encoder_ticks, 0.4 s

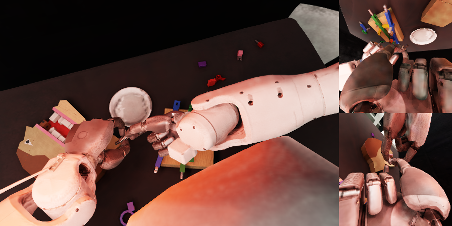R joints 88 -32 -16 107 29 -40 -15, 394 79 177, 10 97 -21, -4 21 98, 20, tips -51 -78 196, -47 -105 195, -28 -77 96, -8 -81 89, 9 -88 81. L joints 105 -65 -35 124 -86 -11 -29, 396 95 173, 10 -39 -92, 99 1 10, 10, tips -49 83 191, -47 101 191, -29 79 95, -10 81 92, 9 87 82. Camera 186 62 801, 34 -14 -93, -37 -93 0
3047,1687,1865,3265,2380,1588,1877,20,-51,-78,196,-47,-105,195,-28,-77,96,-8,-81,89,9,-88,81,3245,1313,1654,3460,1073,1923,1717,10,-49,83,191,-47,101,191,-29,79,95,-10,81,92,9,87,82

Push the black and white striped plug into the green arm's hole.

3051,1671,1862,3276,2377,1593,1875,23,-50,-79,195,-47,-105,195,-28,-77,96,-8,-81,89,9,-88,81,3245,1313,1654,3460,1073,1923,1717,0,-49,83,191,-47,102,191,-29,79,95,-10,81,92,9,87,82
